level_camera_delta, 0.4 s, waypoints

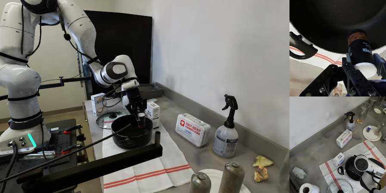R -21 394 700, 30 90 -33, 73 1 69, 39. Camera 564, 0 36 93, 100 0 0

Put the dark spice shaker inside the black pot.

R485563507502508502461
